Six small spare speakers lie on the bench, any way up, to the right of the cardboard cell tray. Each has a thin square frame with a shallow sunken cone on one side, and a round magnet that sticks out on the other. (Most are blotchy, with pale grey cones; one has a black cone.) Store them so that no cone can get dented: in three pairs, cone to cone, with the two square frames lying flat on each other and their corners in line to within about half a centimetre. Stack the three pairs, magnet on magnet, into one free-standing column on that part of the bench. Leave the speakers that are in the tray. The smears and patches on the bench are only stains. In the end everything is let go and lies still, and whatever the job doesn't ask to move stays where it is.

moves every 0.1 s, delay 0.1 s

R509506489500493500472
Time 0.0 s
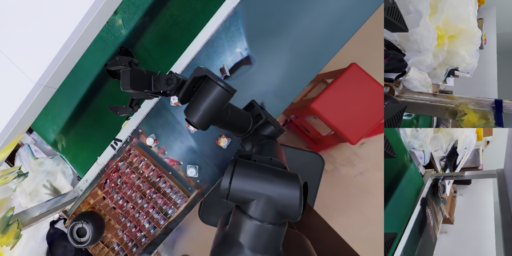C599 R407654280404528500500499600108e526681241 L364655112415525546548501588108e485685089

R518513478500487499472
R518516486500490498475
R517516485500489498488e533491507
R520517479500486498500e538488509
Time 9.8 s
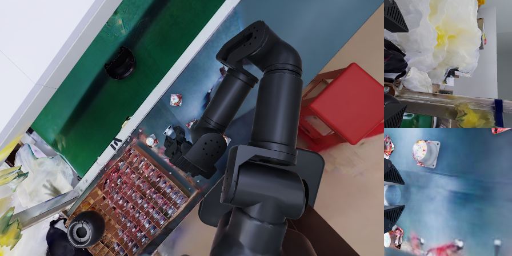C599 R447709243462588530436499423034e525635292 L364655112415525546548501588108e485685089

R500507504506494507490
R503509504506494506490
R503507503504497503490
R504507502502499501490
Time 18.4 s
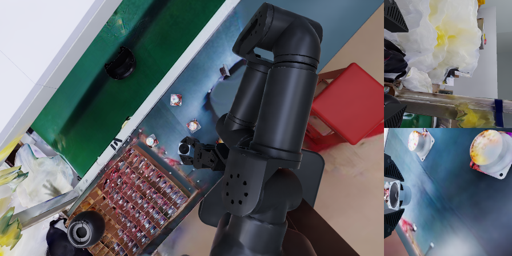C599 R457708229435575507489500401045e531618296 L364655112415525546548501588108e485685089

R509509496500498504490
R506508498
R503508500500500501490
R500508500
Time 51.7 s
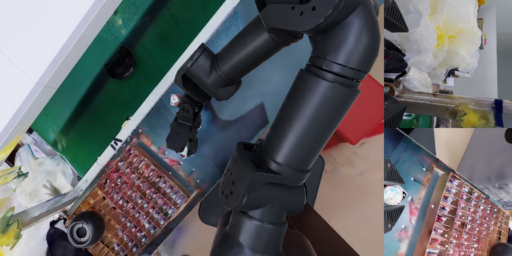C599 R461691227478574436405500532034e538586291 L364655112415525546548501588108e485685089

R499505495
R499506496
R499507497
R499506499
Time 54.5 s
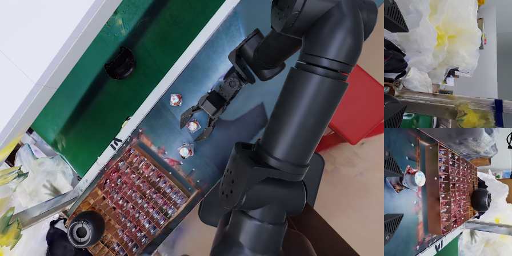C599 R465696243438546436428499570061e540597293 L364655112415525546548501588108e485685089

R504509513495508505500
R507512513496508504500
R506508506498504501500
R505507505498503501500
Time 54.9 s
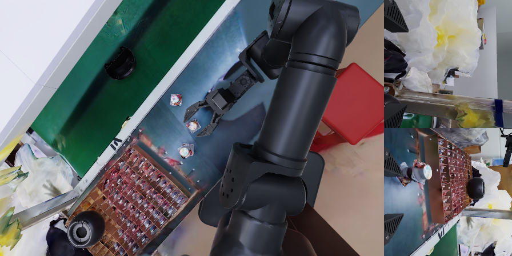C599 R467699247429539441436499577061e539605295 L364655112415525546548501588108e485685089

R503505507498505503500
R504508506498504502500
R504507505498503501500
R503506506498504502500
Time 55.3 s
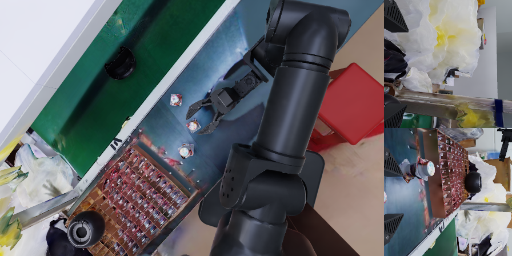C599 R467701250424534445441500581061e537610295 L364655112415525546548501588108e485685089

R504506505498504502500
R504506503498503501500
R503504501
R502502500
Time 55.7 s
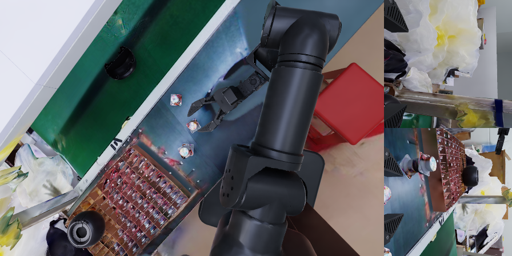C599 R468702252421531447445500583061e536614295 L364655112415525546548501588108e485685089

hold
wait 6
R497508498
R495514496
R495515496
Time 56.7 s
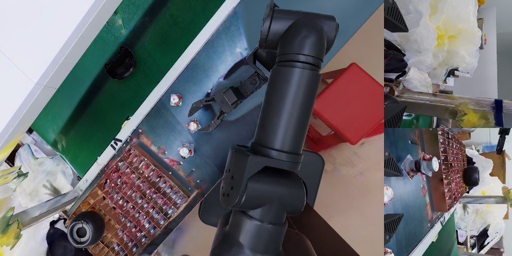C599 R468704252421531447445500583061e536616295 L364655112415525546548501588108e485685089

R496512497
R498507498
R498506499
R498506499
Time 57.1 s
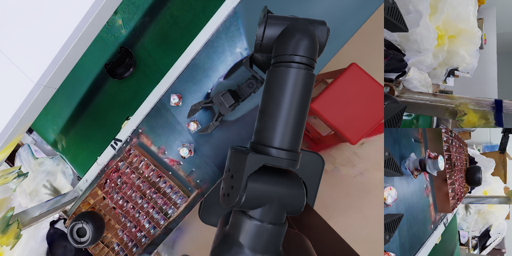C599 R466708250421531447444500583061e534620295 L364655112415525546548501588108e485685089

R497507498
R497507499
R497507499
R497505500
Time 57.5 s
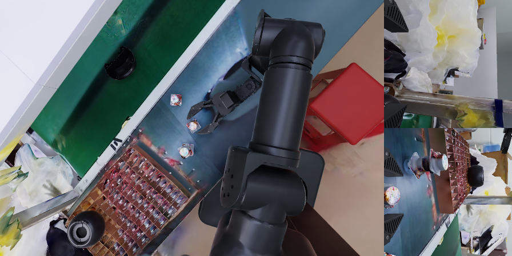C599 R466711250421531447444501583061e533623295 L364655112415525546548501588108e485685089

R498503500
hold
hold
hold
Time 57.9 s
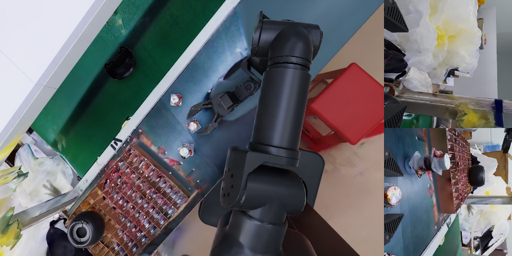C599 R465712249421531447445500583061e532624295 L364655112415525546548501588108e485685089

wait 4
R500500500500499500460
R500500500500499500460
R499499500500500500460
R499499500500500500466
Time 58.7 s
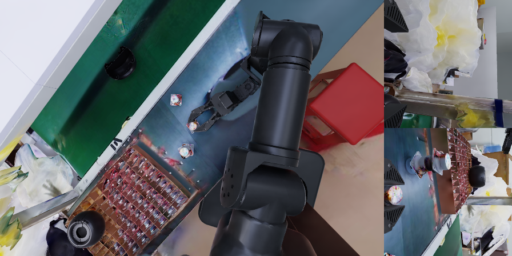C599 R465712250421531447444500583034e532624295 L364655112415525546548501588108e485685089

R499499500500500500467
R499499500500500500467
R499499500500500500467
R499492501503501497490
R500486501505501493490
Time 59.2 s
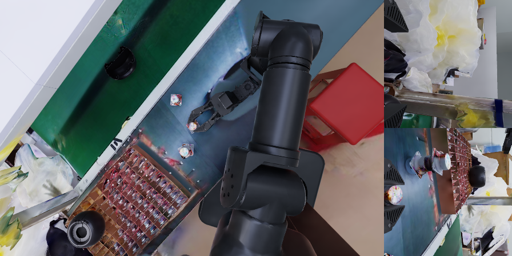C599 R465712249422533447444500583034e533621295 L364655112415525546548501588108e485685089

R499484501508502488490
R496487501510502486490
R494486500510502486490
R493488499510502485490
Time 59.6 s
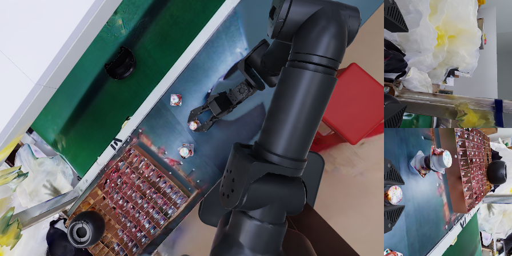C599 R466709251431557456446500584034e540600293 L364655112415525546548501588108e485685089

R492489497510501485490
R491490497510500485490
R491493497510500485490
R490494497510500485490
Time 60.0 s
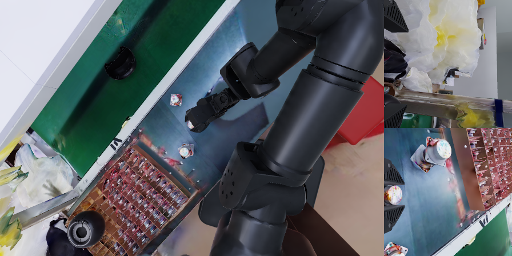C599 R464708251444576466448501586034e543587290 L364655112415525546548501588108e485685089

R489494496510500486490
R487494496510500486490
R487495495509500486490
R485495495509499486490
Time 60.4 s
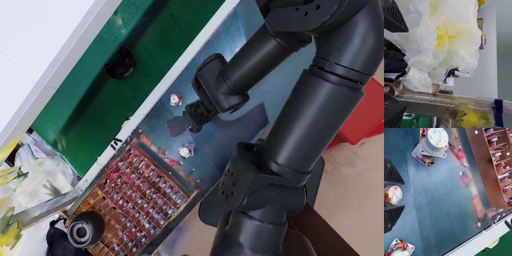C599 R463709252465591480451501587034e538588291 L364655112415525546548501588108e485685089

R485496496509499486490
R483496497509500487490
R483497496508501486490
R483498494507501485490
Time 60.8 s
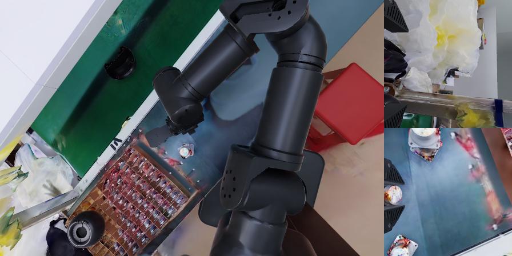C599 R461709253489599495452499588034e524610296 L364655112415525546548501588108e485685089

R484500494507500485490e434551484
R487502497509500482490e432522484
R488502499510500481490e431502483
R489502503511500481490e436490482
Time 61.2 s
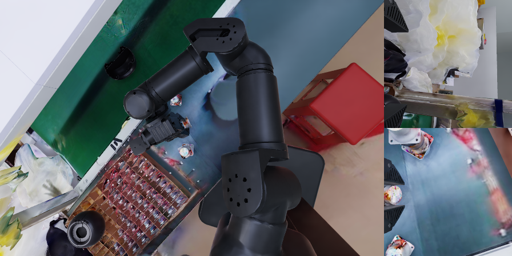C599 R458709251511599504454501589034e501629292 L364655112415525546548501588108e485685089

R491503504511501483490
R494504504511502483490
R497506503510501482490
R497506504510501483490
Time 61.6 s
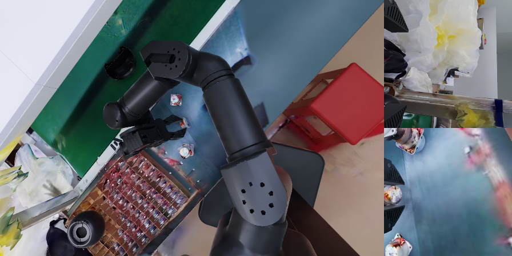C599 R456711251537591517456502590034e479626284 L364655112415525546548501588108e485685089

R498506504507501490490
R498507504504500496490e482491486
R500507502502500498490e487491490
R497502502
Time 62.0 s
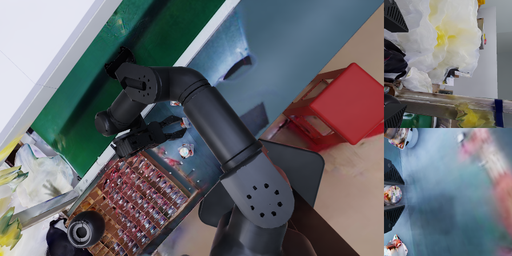C599 R456714251549584523457501590034e467624275 L364655112415525546548501588108e485685089

R499502502
R499502502
R499501502
R499501502
R499501502
R499501503
R499501503
R499501502
R499501502501501500529
R499501502501501500529
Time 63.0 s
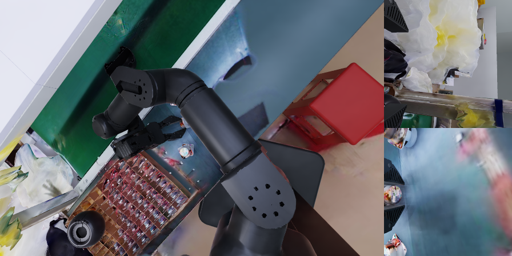C599 R455714252550584523456501590034e466622274 L364655112415525546548501588108e485685089

R500501502501500500526
R500501501500500500511
hold
hold
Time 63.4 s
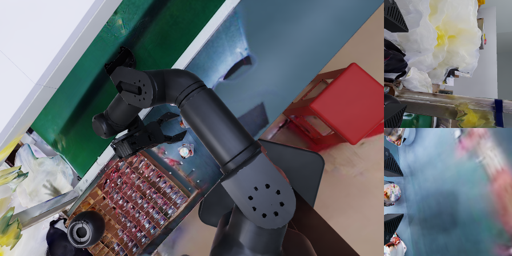C599 R455715252549584524457500590061e466622274 L364655112415525546548501588108e485685089

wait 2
R500492500498500503500
R500485500497500506500
R499485499494500512500
R498489499492500516500e535485530
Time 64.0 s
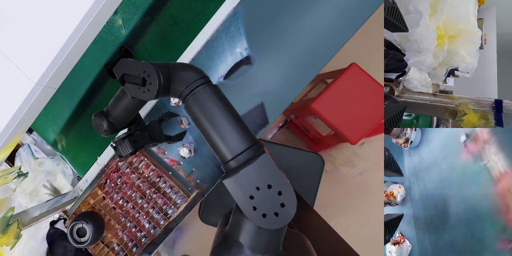C599 R455711252544587521456500590061e470620279 L364655112415525546548501588108e485685089

R500491498491500517500e540486530
R497489499492500517500
R500490499491500517500
R502492499491500517500
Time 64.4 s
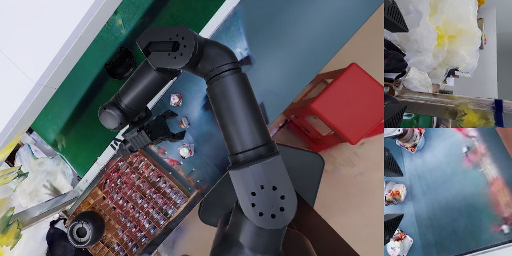C599 R454708252522597511456500590061e487617290 L364655112415525546548501588108e485685089

R503491499492500516500
R504491499492500516500
R504492500492500517500
R505492501492500517500
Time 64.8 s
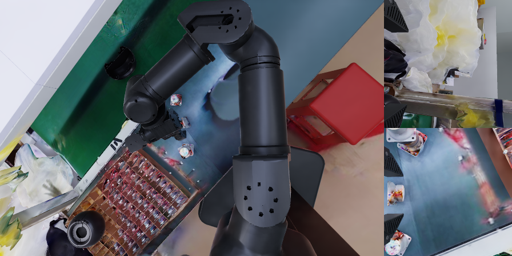C599 R454705252494600497456500590061e512614296 L364655112415525546548501588108e485685089

R507493501492500516500
R508494502492500516500
R510496502492500516500
R513499501492500515500
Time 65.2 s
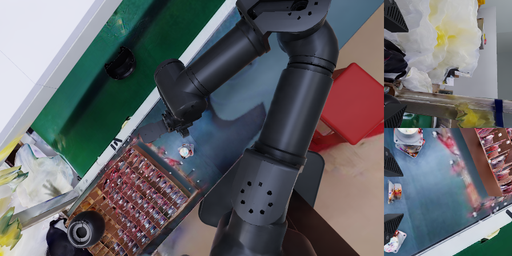C599 R454702253473595487456499590061e536607295 L364655112415525546548501588108e485685089

R514503500491500514500
R514506500491501514500
R514508500491502514500
R512509500491501514500
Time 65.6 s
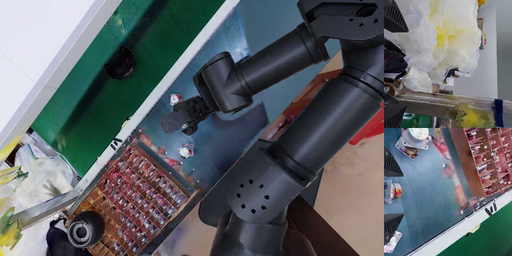C599 R456702254451584476455498589061e557599286 L364655112415525546548501588108e485685089

R510508501494501507500
R509508501494501507500
R503504500493500513500
R508508503495502508500
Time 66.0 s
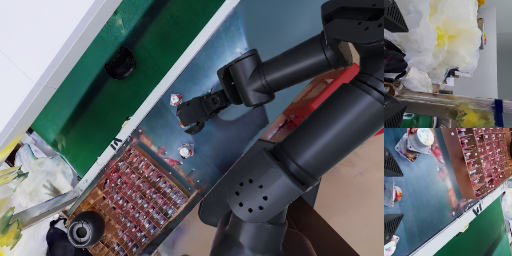C599 R458704253437572469455499589061e563599282 L364655112415525546548501588108e485685089

R507508502495501508500
R502504500493500514500
R505507502494501509500
R504506501e494503505
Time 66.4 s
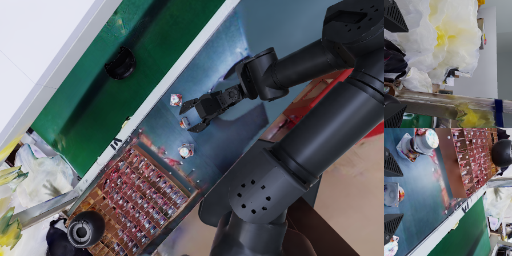C599 R461706254427558464456500590061e563603283 L364655112415525546548501588108e485685089

Re495498503
hold
hold
hold
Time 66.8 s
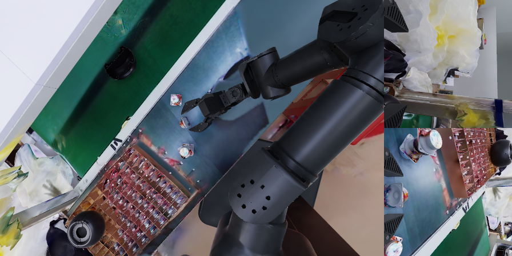C599 R461706254426557464456500590061e562604284 L364655112415525546548501588108e485685089

hold
R497505499
R495510498
R496511497
R497510497
R498506498
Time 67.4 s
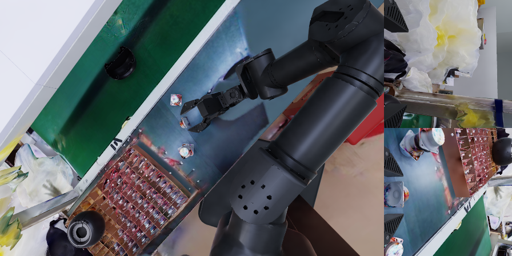C599 R459710254426557464456500590061e559606286 L364655112415525546548501588108e485685089

R498504498
R498505499
R497507498
R497507498
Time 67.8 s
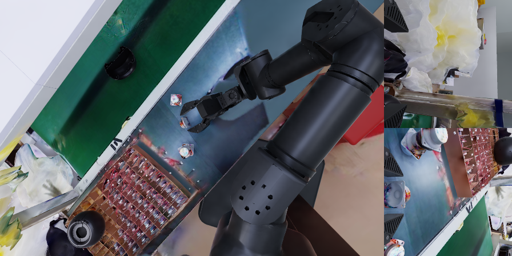C599 R459712253426557464456500590061e557608287 L364655112415525546548501588108e485685089

R498505498
R499502499
hold
hold
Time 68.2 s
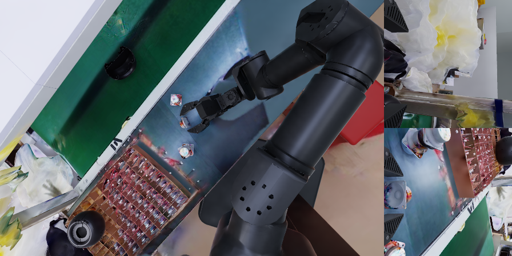C599 R458714253426557464456500590061e555609288 L364655112415525546548501588108e485685089

hold
R500500500500500500460
R500500500500500499460
R500500500500499499460
R500500500500500500460
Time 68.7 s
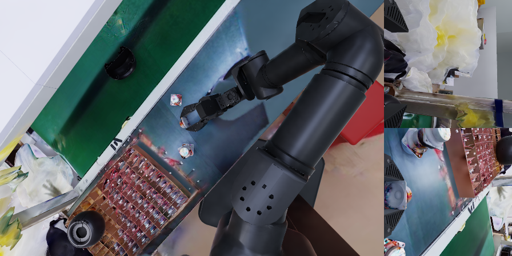C599 R458714253427557464456500590044e555609288 L364655112415525546548501588108e485685089

R501500500500500500460
R501500500500500500460
R501490500503498496490
R501480500505496492490
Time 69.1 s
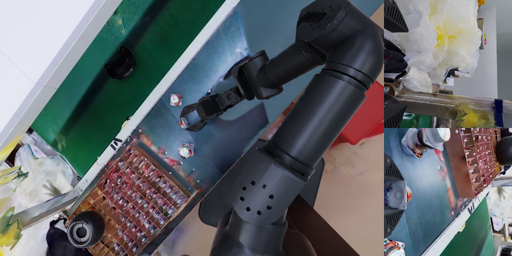C599 R458714253428559463455501589044e556608288 L364655112415525546548501588108e485685089

R499473497507495489490
R498475495509493487490
R498474491509492487490
R498475491510492486490
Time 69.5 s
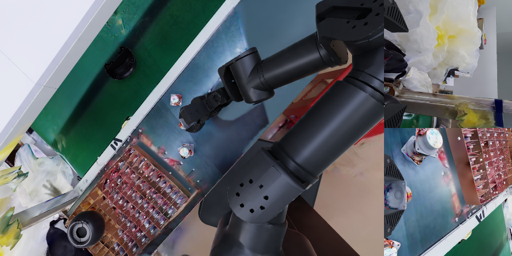C599 R459706252443575465449501586044e561600284 L364655112415525546548501588108e485685089

R498476489511491486490
R497476488511490488490
R496476487512491489490
R495478488513491488490
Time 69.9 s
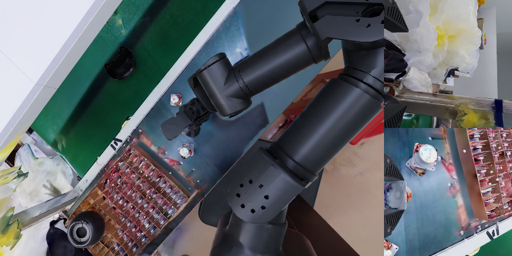C599 R461699248466590473441502580044e553599288 L364655112415525546548501588108e485685089

R493477485512490489490
R492478486512490490490
R493481485513490490490
R493483482513491489490
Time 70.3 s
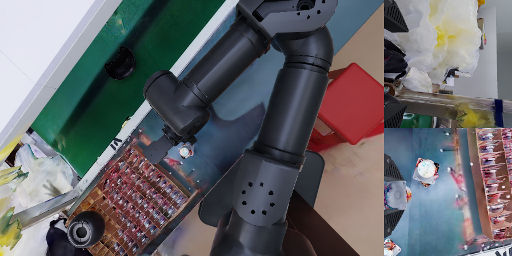C599 R462692243487598487432501574044e527607296 L364655112415525546548501588108e485685089

R496485480513491487490e404510488
R499485479516490485490e404491478
R498488487513491489490e431485481
R498491491513492491490e441474477
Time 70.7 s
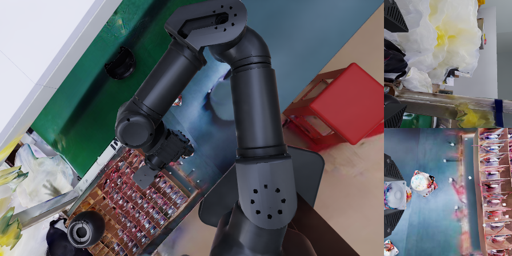C599 R462687236502600500426501567044e497610294 L364655112415525546548501588108e485685089

R498495490512494492490
R499496491510495493490
R499498496506497497490
R500500496505498498490e483478485
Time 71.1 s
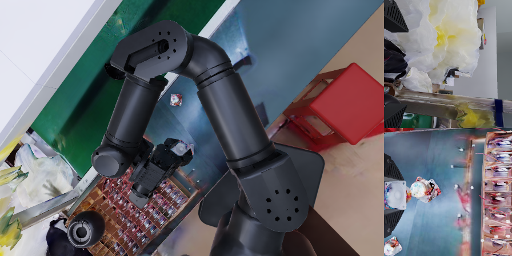C599 R462685232512598515421500561044e478601285 L364655112415525546548501588108e485685089

R501500494505498497490e480474481
R498498495506497497490
R498499495506497497490
R500500494506497496490
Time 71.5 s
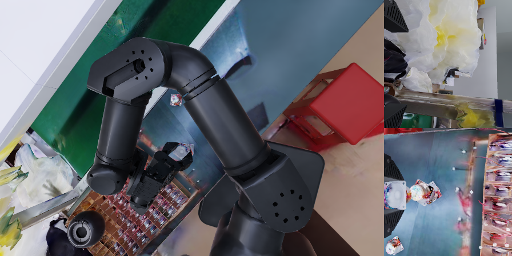C599 R462685230516596522419500558044e470594278 L364655112415525546548501588108e485685089

R500500495505498497490e483480476
R499500498e492483485
R497499501
hold
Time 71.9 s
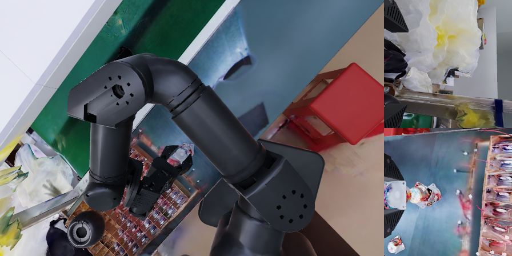C599 R462685228519594527417500556044e465589271 L364655112415525546548501588108e485685089

hold
hold
R500504500
R500509501
R501510501
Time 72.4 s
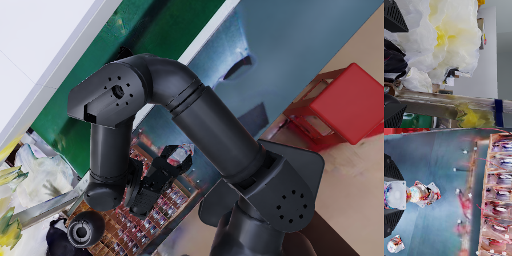C599 R462686228518594527417499556044e465589271 L364655112415525546548501588108e485685089

R501509500e498498497
R501508500e498496496
R499504501
R501505501
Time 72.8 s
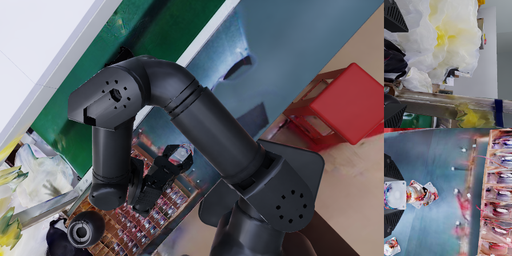C599 R462689228518594527418500557044e464590270 L364655112415525546548501588108e485685089

R501507500
R501506500
R501503500
Re499496497
